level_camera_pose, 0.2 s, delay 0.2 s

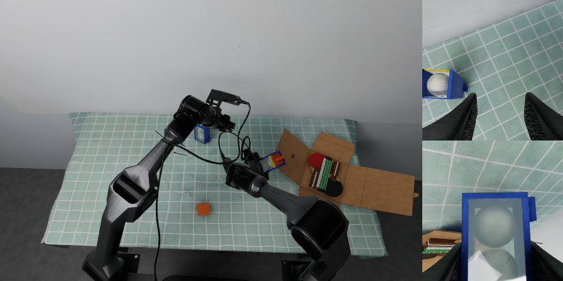R 185 796 345, 53 74 42, -37 -25 90, 52. L 31 685 468, 31 84 45, 90 -10 -43, 42. Camera 911, 0 87 50, 100 0 0
R546699336553574542463475590052 L508671367531584545590490457042

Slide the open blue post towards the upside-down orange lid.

R552696329548583527499470595011 L499679372527585544589495455080
